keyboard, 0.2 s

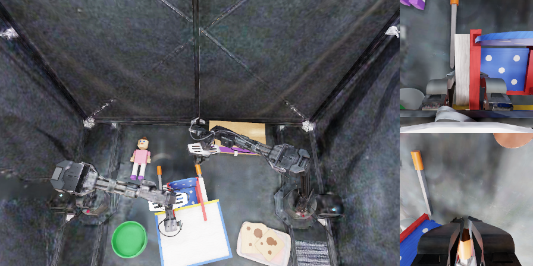R -15 1139 390, -35 88 -32, 89 42 16, 2. L -134 1136 222, -6 99 15, 98 3 21, 28. Camera 1260, 0 90 43, 100 0 0

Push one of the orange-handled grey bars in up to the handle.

R> d1 s4 L> x28
